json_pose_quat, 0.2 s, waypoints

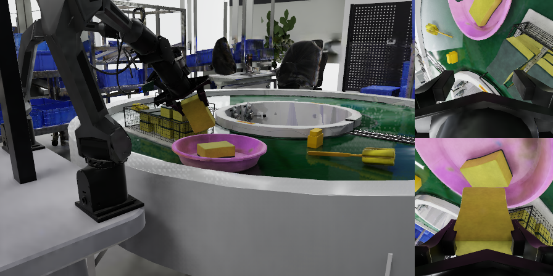R 324 -199 161, 68 15 -72, -57 72 -40, 55. L 412 -12 211, 38 -58 -72, -28 68 -68, 84. Camera -315 -960 327, 65 72 -25, 74 -67 0
{"right": {"position": [0.324, -0.199, 0.161], "rotation": [0.370, -0.370, 0.849, -0.073], "gripper": 0.055}, "left": {"position": [0.412, -0.012, 0.211], "rotation": [0.132, -0.203, 0.906, -0.348], "gripper": 0.084}}

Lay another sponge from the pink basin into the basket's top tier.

{"right": {"position": [0.357, -0.116, 0.223], "rotation": [0.572, -0.511, 0.634, -0.103], "gripper": 0.036}, "left": {"position": [0.386, -0.064, 0.235], "rotation": [-0.026, -0.287, 0.851, -0.439], "gripper": 0.085}}
